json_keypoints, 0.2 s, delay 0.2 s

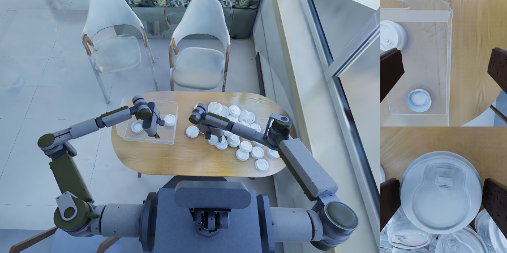R 475 -81 77, -15 -27 -95, 39 87 -31, 79. L 471 234 199, 0 -15 -99, -100 7 -1, 84. Camera -18 35 1268, 43 2 -90, 3 -100 -1
{"right": {"points": [492.6, -48.4, 190.7, 455.4, -124.0, 91.9, 493.7, -38.3, 61.3]}, "left": {"points": [470.7, 251.5, 317.5, 419.2, 237.4, 198.1, 522.9, 230.6, 199.4]}}

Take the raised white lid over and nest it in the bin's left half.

{"right": {"points": [496.2, -66.6, 216.3, 462.7, -101.2, 102.6, 481.7, -46.8, 95.3]}, "left": {"points": [468.1, 247.4, 314.8, 417.0, 214.1, 199.1, 520.8, 208.3, 201.7]}}
